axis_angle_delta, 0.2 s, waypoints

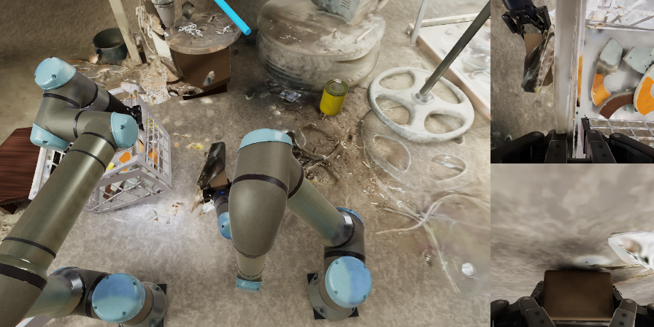R 427 54 26, 81 18 -55, -22 98 0, 70. L 480 283 334, 29 -25 -92, -11 95 -29, 15. Camera -151 -43 1027, 55 -1 -83, -6 -100 -3

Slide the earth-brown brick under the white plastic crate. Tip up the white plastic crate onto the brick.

right position: 0.0 0.6 -0.1; rotation: 0.06 0.24 0.97 0.2; gripper: 2.9
left position: -0.1 0.5 0.5; rotation: -0.89 -0.22 0.39 0.7; gripper: 1.5
